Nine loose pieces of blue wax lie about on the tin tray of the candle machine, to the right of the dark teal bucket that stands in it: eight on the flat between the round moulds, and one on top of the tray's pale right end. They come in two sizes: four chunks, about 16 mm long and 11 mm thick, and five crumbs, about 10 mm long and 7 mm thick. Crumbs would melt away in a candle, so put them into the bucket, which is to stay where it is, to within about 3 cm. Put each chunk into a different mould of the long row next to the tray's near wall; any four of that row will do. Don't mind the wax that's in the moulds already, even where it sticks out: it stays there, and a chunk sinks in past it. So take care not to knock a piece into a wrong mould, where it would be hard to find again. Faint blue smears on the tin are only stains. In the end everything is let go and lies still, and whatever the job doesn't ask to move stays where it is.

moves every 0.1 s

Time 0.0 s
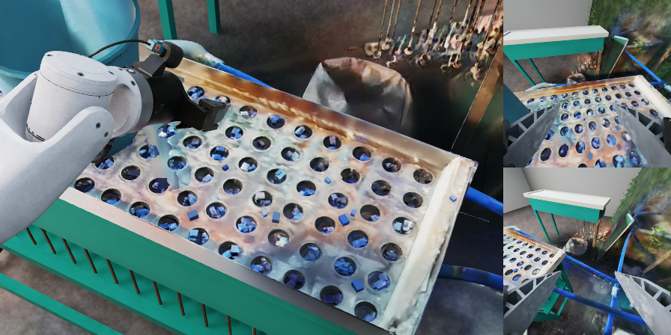C552 R618656354507559581600498493082e612640227 L481658406547560565580502440083e402638307

L498510497497503503460
L496519494495506506460
L493528492493507509460
L492531491491508510472e498481507
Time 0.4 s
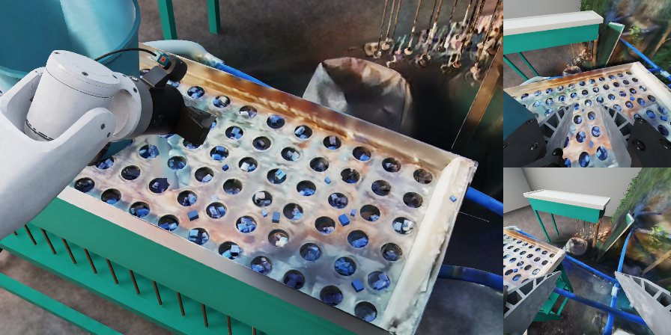C552 R618656354507559581600498493082e612640227 L480664404547567557575504434039e401637308

L492533491491509511484e500480509
L488531493492509512495
L491532491491509511500
L493532491491508510500
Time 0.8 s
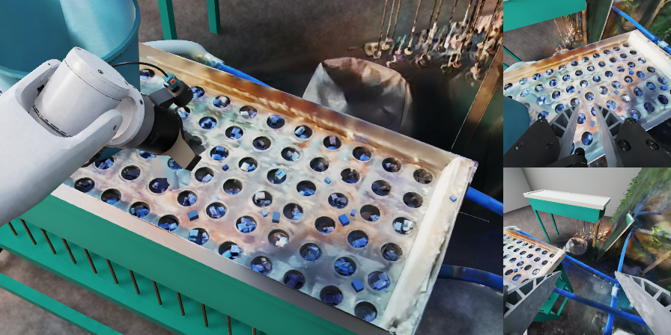C552 R618656354507559581600498493082e612640227 L476680399542582539563505423023e403631312

L494532490491509509500
L494532490491509509500e510491513
L496518495495505506500
L497515497496504506500
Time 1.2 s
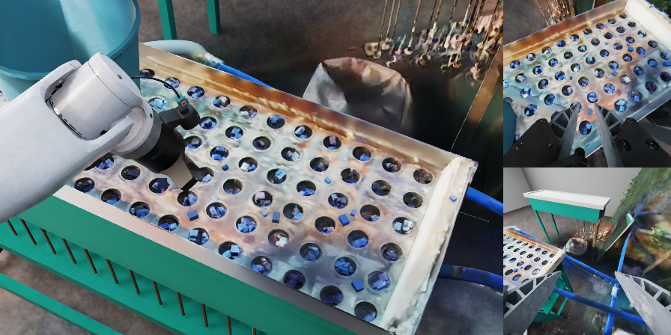C552 R618656354507559581600498493082e612640227 L474691395536590526555503416023e406629316

L496518495495506506500
L497521493495506506500
L498511497497503503500
L500509498498502502500
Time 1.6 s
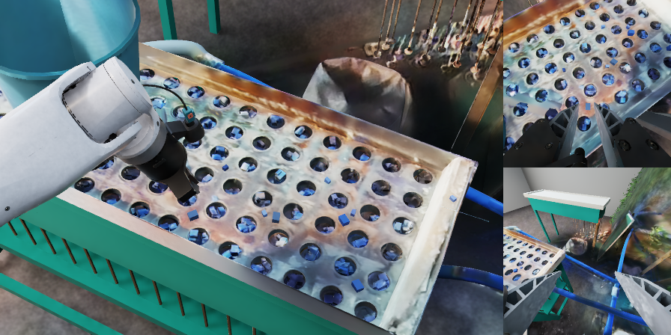C552 R618656354507559581600498493082e612640227 L473697393531593519549501413023e409628319

L498509498498503503500
L499510496497503503500e505492506
L499508498498502502500e505492506
L498507500499502503500
